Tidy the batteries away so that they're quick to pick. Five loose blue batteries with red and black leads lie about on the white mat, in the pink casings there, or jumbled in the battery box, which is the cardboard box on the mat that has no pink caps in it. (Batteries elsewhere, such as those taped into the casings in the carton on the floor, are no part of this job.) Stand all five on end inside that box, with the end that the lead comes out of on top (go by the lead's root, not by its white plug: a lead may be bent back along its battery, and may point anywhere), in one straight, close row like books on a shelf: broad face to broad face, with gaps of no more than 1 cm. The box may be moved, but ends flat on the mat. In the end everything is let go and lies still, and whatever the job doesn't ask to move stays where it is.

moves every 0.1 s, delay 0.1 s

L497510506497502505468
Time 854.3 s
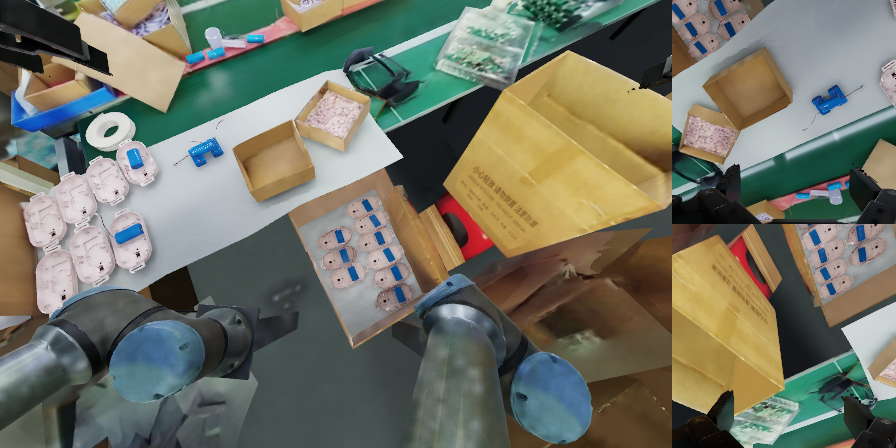C571 R598555312503587549400499509088 L416553323506587549400503507088

L495520513495505510468
L491536523490509517469
L489544529487512520483
L486552533483514523500
L485552534483514522500
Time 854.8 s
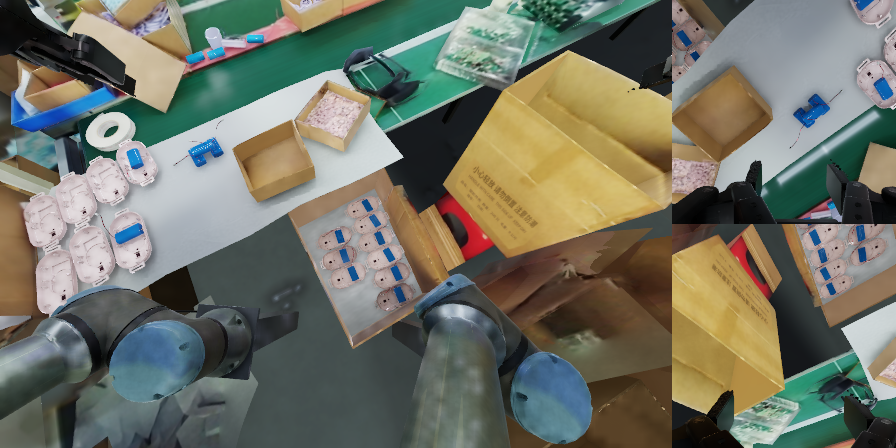C571 R598555312503587549400499509088 L412566331491592537404483520056

L485553534481515521500
L486553534480515520500
L486552534478515519500
L486552535478514519500
L486551534477514517500
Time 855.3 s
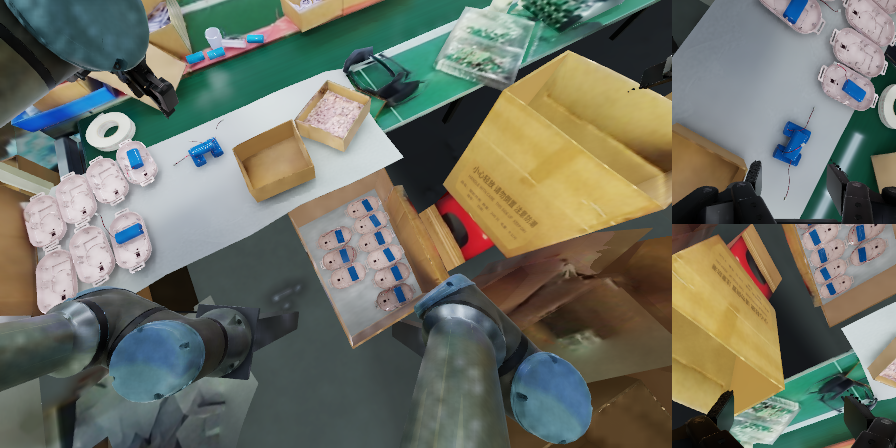C571 R598555312503587549400499509088 L406591347466593512421465550056

L486551534477514515500
L486549532476513513500
L486549532475512512500
L487547531475511511500
L488547531475510510500
